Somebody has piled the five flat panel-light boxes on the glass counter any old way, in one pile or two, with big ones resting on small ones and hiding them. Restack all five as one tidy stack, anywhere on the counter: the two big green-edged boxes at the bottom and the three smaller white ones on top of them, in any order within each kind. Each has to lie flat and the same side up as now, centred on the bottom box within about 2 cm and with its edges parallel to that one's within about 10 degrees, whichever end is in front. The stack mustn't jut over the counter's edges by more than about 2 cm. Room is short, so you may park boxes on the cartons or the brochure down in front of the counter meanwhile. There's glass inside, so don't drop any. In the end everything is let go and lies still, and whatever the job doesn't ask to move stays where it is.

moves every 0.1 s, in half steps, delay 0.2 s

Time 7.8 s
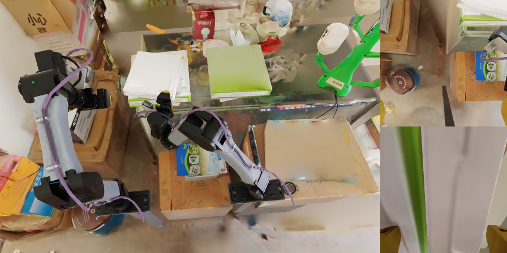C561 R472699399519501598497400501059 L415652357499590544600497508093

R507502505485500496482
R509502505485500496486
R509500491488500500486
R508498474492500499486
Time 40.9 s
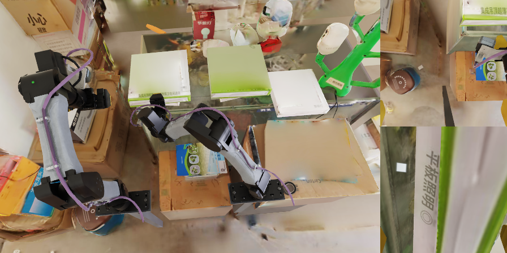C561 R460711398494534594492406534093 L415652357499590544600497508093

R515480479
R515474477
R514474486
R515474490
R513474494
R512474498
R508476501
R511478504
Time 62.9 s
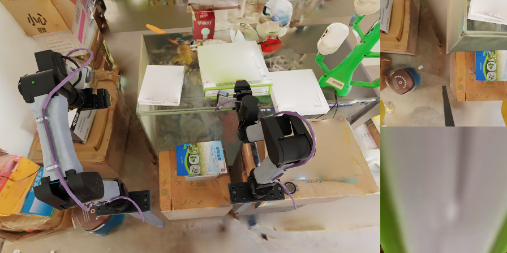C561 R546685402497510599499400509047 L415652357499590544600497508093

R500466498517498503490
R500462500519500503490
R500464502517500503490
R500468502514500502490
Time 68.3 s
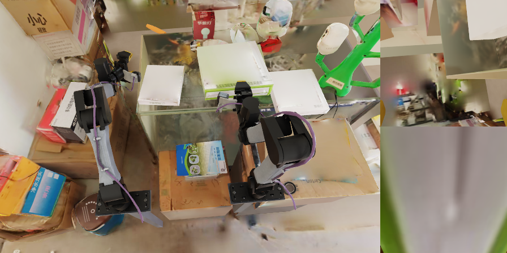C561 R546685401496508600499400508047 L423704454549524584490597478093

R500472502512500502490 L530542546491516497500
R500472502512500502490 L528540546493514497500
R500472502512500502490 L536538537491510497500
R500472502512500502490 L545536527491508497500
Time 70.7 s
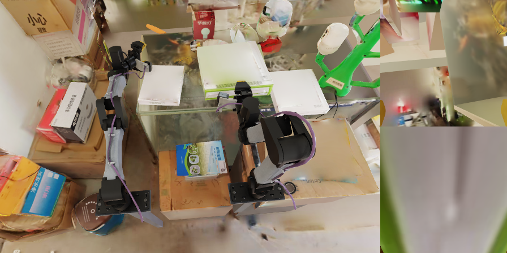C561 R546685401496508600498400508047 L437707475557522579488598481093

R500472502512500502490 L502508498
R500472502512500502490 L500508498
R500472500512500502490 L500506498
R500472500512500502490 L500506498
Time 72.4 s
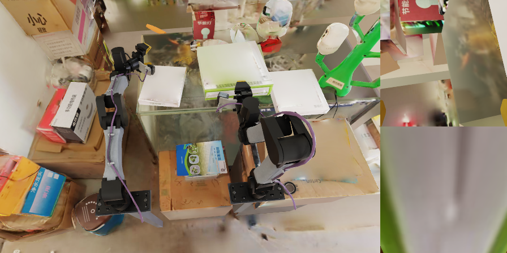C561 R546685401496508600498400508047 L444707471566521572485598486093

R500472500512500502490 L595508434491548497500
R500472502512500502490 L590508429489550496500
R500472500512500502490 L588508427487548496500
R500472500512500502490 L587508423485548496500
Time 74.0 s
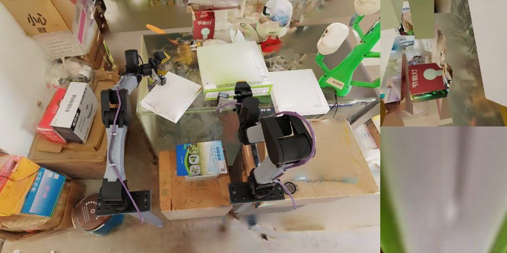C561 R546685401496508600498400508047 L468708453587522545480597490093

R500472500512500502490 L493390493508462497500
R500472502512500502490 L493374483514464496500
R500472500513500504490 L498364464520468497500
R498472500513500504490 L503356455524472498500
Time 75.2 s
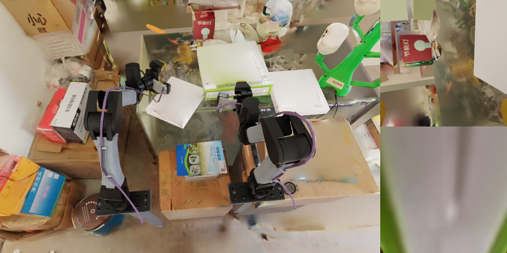C561 R546685401496508600498400508047 L465700430563533570483594470093

R500472500512500502490 L485418442522484500500
R500474500512500502490 L486420437520484501500
R500472500512500502490 L484422438520482501500
R500472500512500502490 L484422436520482501500
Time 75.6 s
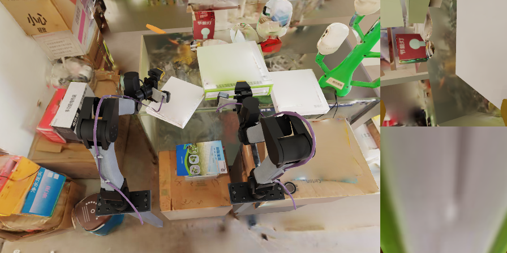C561 R546685401496508600498400508047 L464700418558537573483593467093

R500472500512500502490 L483424434520482501500
R500472502512500502490 L482424436520482501500
R498474500512500502490 L482426436520482501500
R500474500512500502490 L482426436522482500500
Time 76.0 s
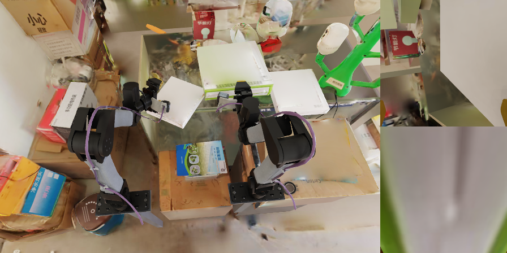C561 R546685401496508600498400508047 L462701404552541575483591462093

R500474502513500504490 L481432434520480501500
R500472502513500504490 L479440434518480501500
R500474500513500504490 L483436432522482498500
R500474500512500502490 L485434430524482498500
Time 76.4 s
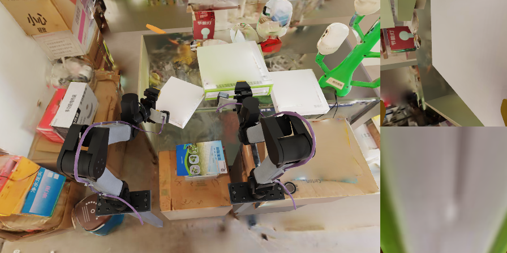C561 R546685401496508600498400508047 L460700391546543578483590461093

R500474500512500502490 L487436443524486496500
R500474500512500502490 L491456471527490494500
R500474502512500502490 L495478495531494493500
R500474500512500502490 L498504502529496493500
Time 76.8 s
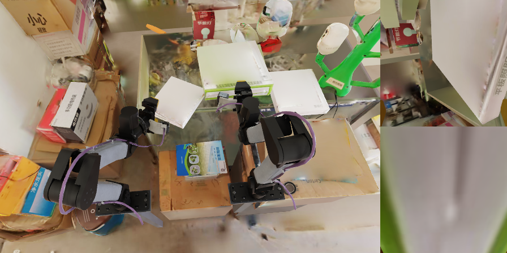C561 R546685401496508600498400508047 L460697379542541581483591463093

R500474500512500502490 L501506508529498493500
R498474500512500502490 L501490518535498490500
R500474502513500504490 L502478526539496490500
R500474500513500504490 L505478532539496490500
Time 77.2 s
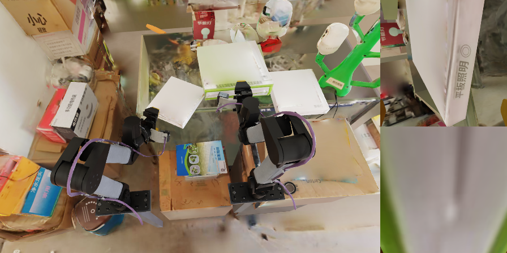C561 R546685401496508600498400508047 L459710374540544580482590459093

R500474500512500502490 L506474536537496490500
R500474500512500502490 L506454536537498490500
R500474500512500502490 L506448536535498490500
R500474500512500502490 L505448534531498491500
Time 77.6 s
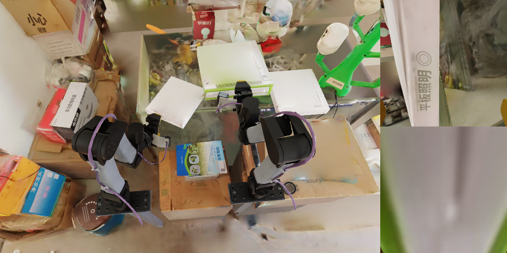C561 R546684401496508600498400508047 L459721374540545580482589459093

R500474500512500502490 L505462530525498494500
R500474500512500502490 L507464529523498494500
R500474500512500502490 L507458531523498494500
R500472500512500502490 L507454533525498494500
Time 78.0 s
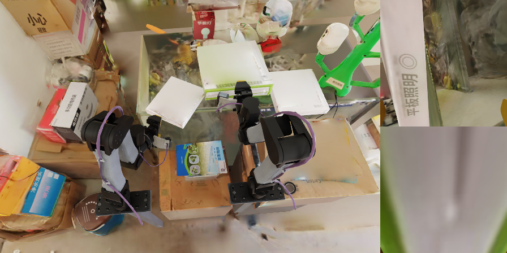C561 R546685401496508600498400508047 L459725374540544580483590459093

R500472500513500504490 L506452536525498494500
R500472500513500504490 L505456534523498494500
R500472500513500504490 L505458534523498494500
R500472500512500502490 L505454534523498494500
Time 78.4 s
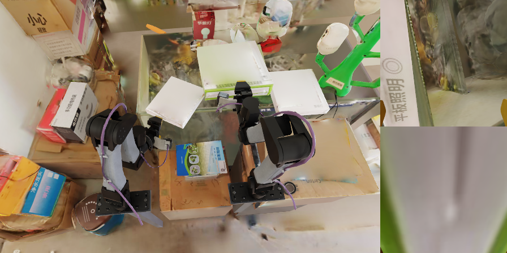C561 R546685401496508600498400508047 L459728374540546580482589458093

R500472500513500504490 L505450534523498494500
R500472500512500502490 L505444534525498494500
R500472500512500502490 L505444534525498494500
R500472500513500504490 L505444532525498494500
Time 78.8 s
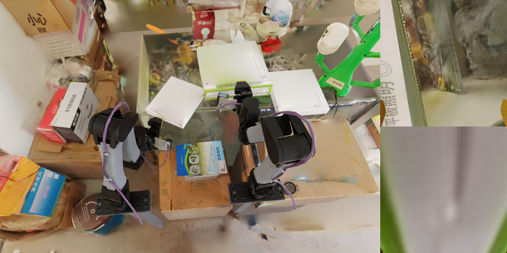C561 R546685401496508600498400508047 L459729374540546579482589457093

R500472500513500504490 L505444532525498494500
R500472500513500504490 L504448528521498495500
R500472500512500502490 L503458520517498495500
R500472500512500502490 L502470514512498496500
R500472500512500502490 L501476508510500496500
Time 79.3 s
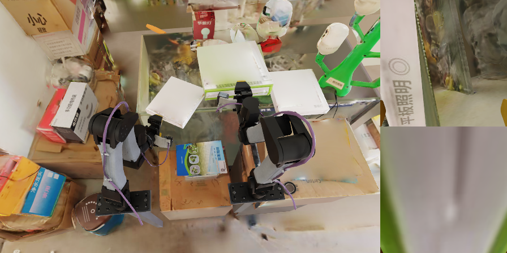C561 R546685401496508600498400508047 L460726377540541582483591463093

R500472500513500504490 L501482506506500497500
R500472500512500502490 L501488504
R500472500512500502490 L500494502
R500472500512500502490
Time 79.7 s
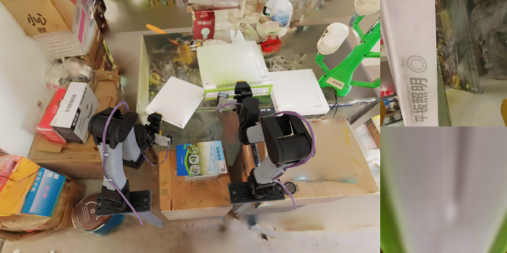C561 R546685401496508600498400508047 L460723378540537584485593467093

R500472500512500502490 L500504498
R500472500512500502490 L500504498
R500472500512500502490 L500504498
R500472500512500502490 L500504498
R500472500512500502490 L500506498
R500472500512500502490 L500506498
R500472500512500502490 L500506498
R500472500512500502490 L500506498
R500472500512500502490 L513500504502510498500
R500472500512500502490 L524494512506522497500
R500472500512500502490 L526496522508518497500
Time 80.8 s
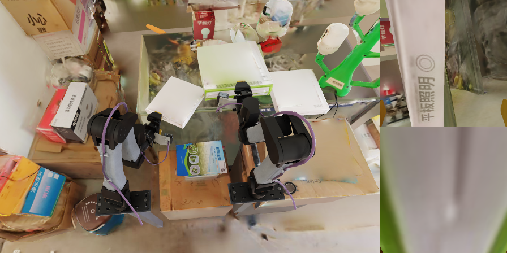C561 R546685401496508600498400508047 L460722379540535584485594468093

R500472500512500502490 L519504527506510499500
R500472500512500502490 L516518524502504500500
R500472500512500502490 L516522522
R500472500512500502490 L518520523500502500500
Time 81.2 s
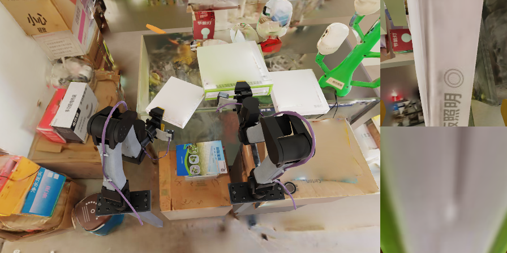C561 R546685401496508600498400508047 L464718384546529584487596474093

R500472500512500502490 L518518525502502500500
R500472500512500502490 L522526523
R500472500512500502490 L522528521498500500500
R500472500512500502490 L516524512
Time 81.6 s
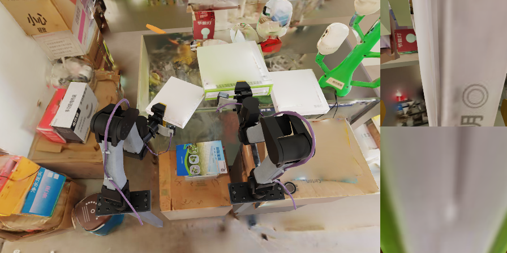C561 R546685401496508600498400508047 L466718389547526584488597477093

R500472500512500502490 L507524503494498501500
R500472500512500502490 L499522494492498503494
R500472500512500502490 L497520494492498503494
R500472502513500504490 L497516494492498503494
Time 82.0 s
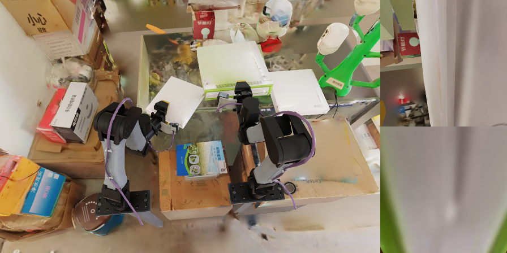C561 R546685401496508600498400508047 L469717392549524584488597479092

R500472502512500502490 L495508495494498503500
R498472502512500502490 L495494495500498500460
R498470502512500502490 L495480495504498497460
R498470502513500504490 L495474493506498497460
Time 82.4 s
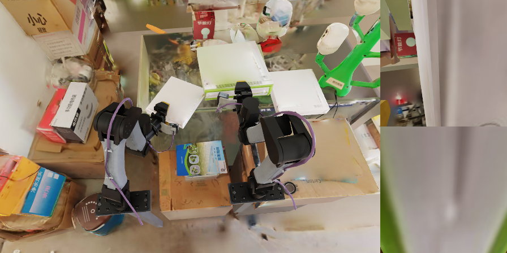C561 R546685401496508600498400508047 L469718392549525584488597478076

R498470502512500502490 L495458495511498494460
R500472502512500502490 L495454493511498494460
R500472502512500502490 L492476487504498497467
R500472502512500502490 L491478483500498498468
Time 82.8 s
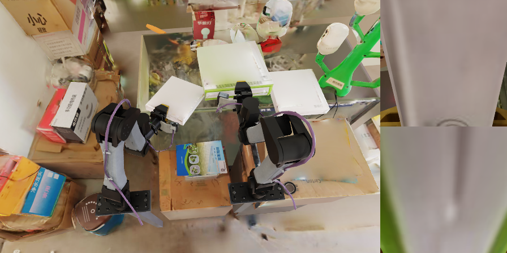C561 R546685401496508600498400508047 L469714392549522584490598481034

R500472502512500502490 L491470483500498498468
R500472502513500504490 L492454485504498497468
R500472502512500502490 L492442487510498496490
R500470502512500502490 L495450493510498496490
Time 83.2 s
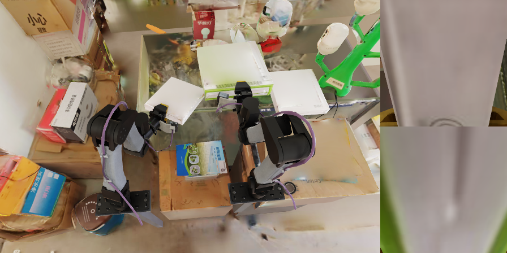C561 R546685401496508600498400508047 L468711390549523584490597480032

R498472502512500502490 L495458497512498496490
R500472502512500502490 L496462501514498496490
R500470502512500502490 L496464503513498494490
R498472502512500502490 L496464503513498494490
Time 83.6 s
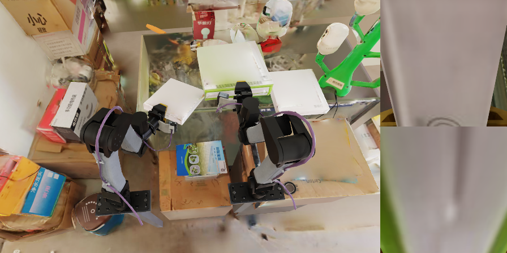C561 R546685401496508600498400508047 L468709389549524584489597478032

R498472502512500502490 L496464503513498494490
R500472502512500502490 L496464503514498496490
R500472502512500502490 L497466505514498496490
R500472502512500502490 L499468506514498496490
R498472502512500502490 L499468508514498496490
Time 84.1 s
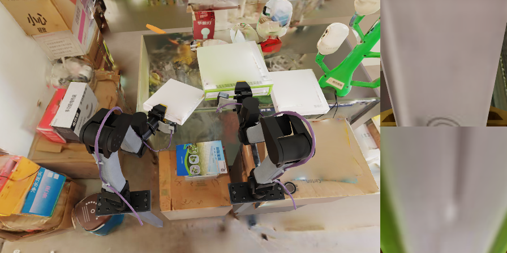C561 R546685401496508600498400508047 L468709388549524584489597478032

R498472502512500502490 L499468508514498496490
R500472502512500502490 L499470508514498496490
R500472502512500502490 L499470508514500496490
R500472502512500502490 L499470508514500498490
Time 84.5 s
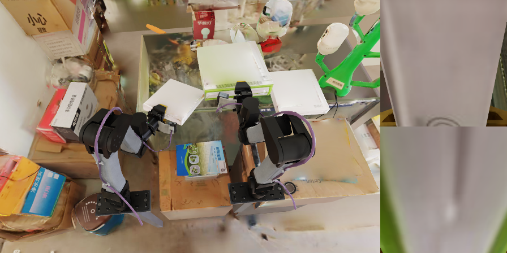C561 R546685401496508600498400508047 L468709388549524584490597478032

R500472502512500502490 L501472508512500498490
R500472502512500502490 L503476508510502498490
R500472502512500502490 L505480505510502498490
R500472502513500504490 L505480505510502498490
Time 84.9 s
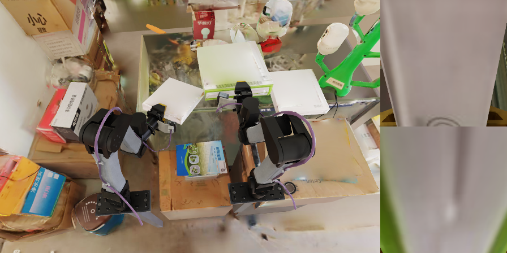C561 R546685401496508600498400508047 L467708388548522585491597479032

R500472502512500502490 L505480505510502498490
R500472502512500502490 L505482505508502499490
R500472502512500502490 L505482505508502499490
R500472500512500502490 L503484504506502499490
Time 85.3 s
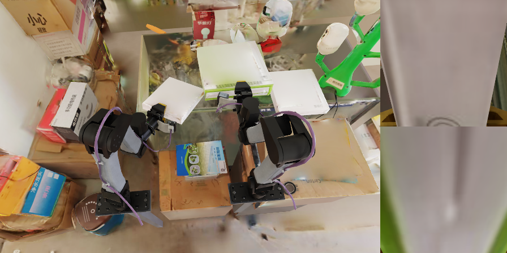C561 R546685401496508600498400508047 L467707388548522585491598480032

R498472500512500502490 L503484504506502499490
R498472500512500502490 L503484504506502499490
R498472500512500502490 L505484503506502499490
R498472500512500502490 L503484504506502499490
R498472500512500502490 L503486504506502499490
R498472500512500502490 L503488504
R500472502512500502490 L503490504
R500472502512500502490 L501490504
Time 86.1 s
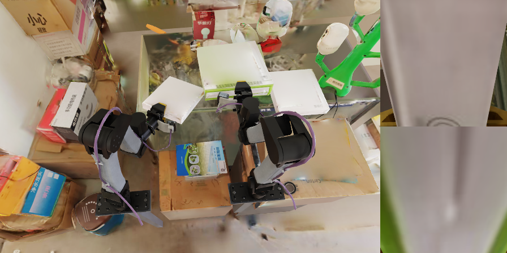C561 R546685401496508600498400508047 L467706389549521585491598481032

R500472502512500502490 L501492504
R498472500512500502490 L500494502
R500472502512500502490 L500494502
R500472502512500502490 L500494500
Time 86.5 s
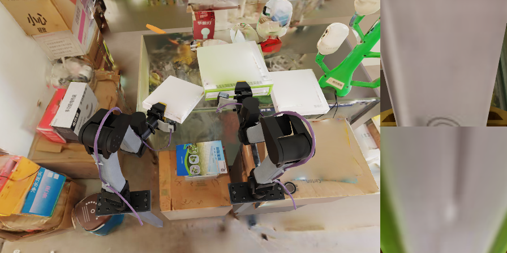C561 R546685401496508600498400508047 L468706389549520585491598482032

R502472502512500502490 L500494500
R498472500513500504490 L500496500
R498472500512500502490 L500494500
R500472500512500502490 L500494500
R502472502512502502490 L500494500
R500472502512500502490 L500496500
R489470498511508502490 L479494495500494500490
R479466495511516502490 L458492491498490500490
R452462491511518502490 L431488485500484500490
R435460488512516502490 L415494477496480501490
R431462487511516504490 L412506472492480501490
R435474486509516503490 L419506473494480501490
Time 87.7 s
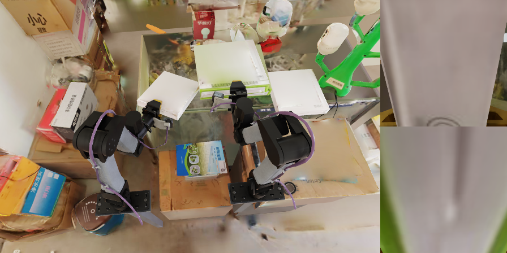C561 R540683401498506600498400506047 L461700390544516588493599486032

R439490487507516503490 L425506474496482501490
R442506489504516501490 L429506475496484499490
R460518492500514500490 L450512478494490499490
R456518493500514498490 L450506480496490499490
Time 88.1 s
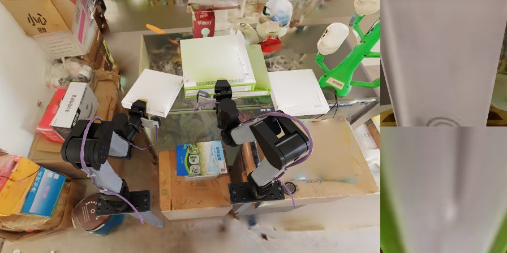C561 R524677398498500600500400500047 L446696388532513594495599488032

R450510492502512498490 L446504480497488496490
R434506490502512498490 L436506478497486496490
R446506490502508498490 L446514480495488495490
R444510489500506498490 L447510482495488495490
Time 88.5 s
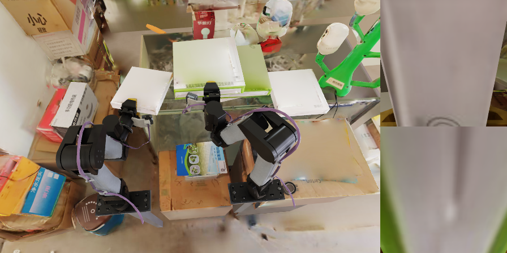C561 R514679397500501600499400501047 L436692387525509596497600492032

R444516489499508496490 L447504482497488494490
R433524488499510494490 L438498482499486494490
R445526488497508494490 L449506484497488494490
R443530487497506494490 L447512484497488492490
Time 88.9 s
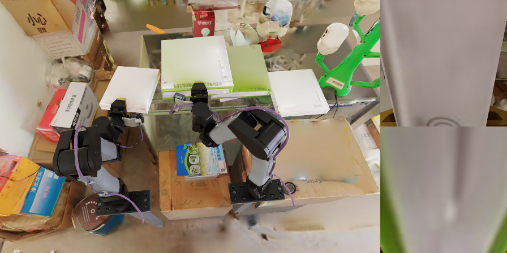C561 R503677396500498600500400498047 L425689386516506598497600494032

R439532487497506494490 L445512487497488492490
R429536489497506494490 L435506486499486492490
R444538489495504493490 L448504490499488492490
R453562487491502491490 L442498493501486494490
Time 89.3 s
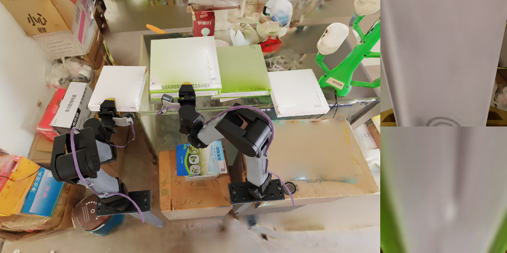C561 R491677395501496600503400496047 L415688385508504600498600496032

R460584488489502492490 L437490496505486495490
R460608492487502492490 L423482498507482495490
R472600492486502490490 L438484502506484497490
R474602490486500490490 L464490506503490495490
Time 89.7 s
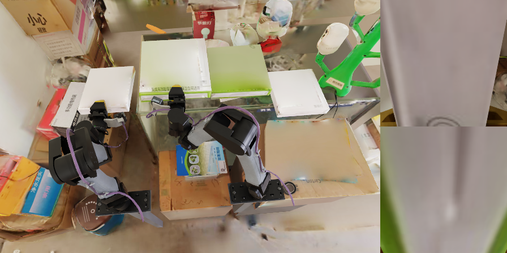C561 R482681394500495600504400495047 L404687383499504600500600496032

R472600488487500492490 L491502506
R466608489487500494490 L499508504
R474596488487500494490 L499508504
R488588488489500492490 L499508504
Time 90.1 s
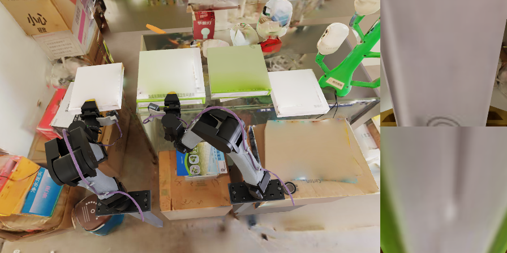C561 R477690393500499600503400499047 L398684382493501600499600499032

R501578492490500489490 L499508506
R507576495491502491490 L499508504
R510582496491502491490 L499508504
R509584494491502491490 L499508504
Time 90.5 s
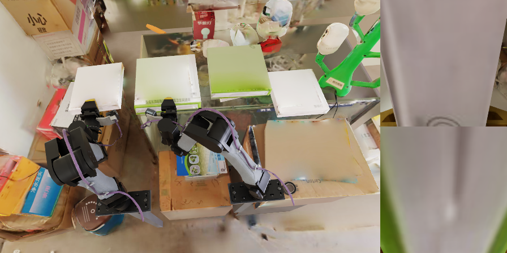C561 R472700393498501600503400501047 L398684382493501600500600499032

R510582496491502491490 L499508504
R512572496491502491490 L499508504
R511562494492502491520 L500510502
R511556494494502491520 L500508500
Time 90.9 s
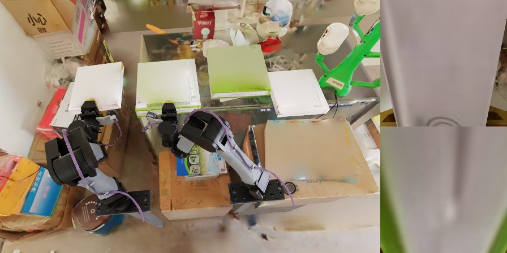C561 R472707393498503600502400503047 L398684383493501600501600500032

R511556494494502491535 L498504500
R517582491489502480518
R521608491483502468518
R520620489480502463510
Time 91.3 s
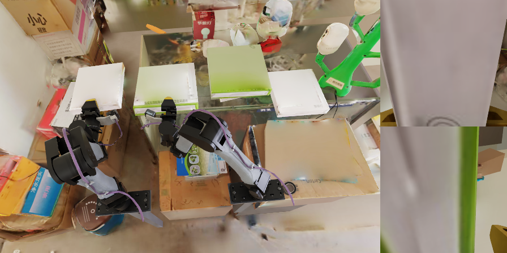C561 R471702393498496600513401497079 L398685383493501600502600499032

R521616491480502461505
R521606491480502461500
R521596491480502463500
R520592489480502465500
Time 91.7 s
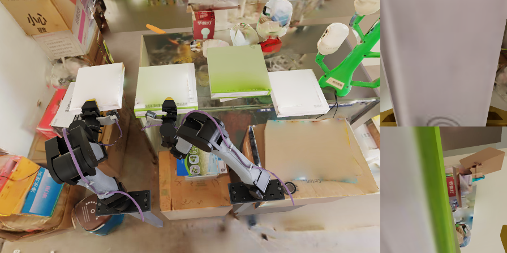C561 R471706393498496600514401496093 L398685383493501600502600499032

R520592489480502465500
R520592489480502465500
R519586491482502464500
R519574491483502468500
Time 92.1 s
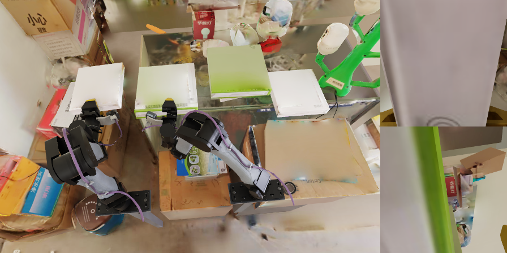C561 R471707393498496600513401497093 L398685383493502600502600499032

R515556494485502472500
R511542494488502476500
R510540496488502478500
R508538497489500480500
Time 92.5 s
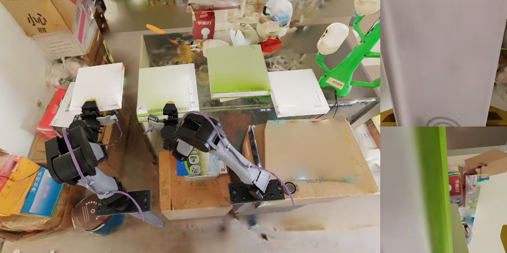C561 R473712393498499600508400499093 L398685383493502600502600499032

R504534497489500482500
R502528498491500483500
R500522500492500487500
R500514500495500493500
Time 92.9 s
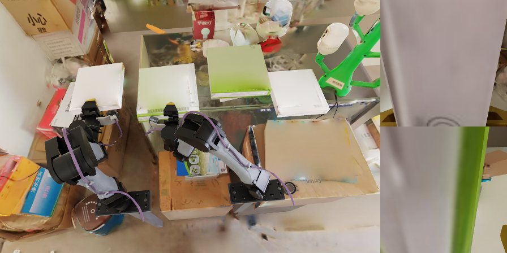C561 R474715392498502600503400502093 L398685383493502600502600499032

R500508500
hold
hold
hold
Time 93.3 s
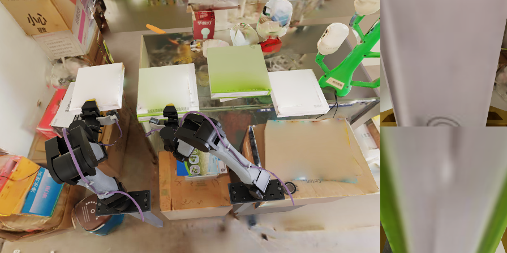C561 R474717392499505600498400505093 L398685383493502600502600499032

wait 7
R504496475503502504500
R510496450503506506500
R507500428503504504500
R499498421501502504500
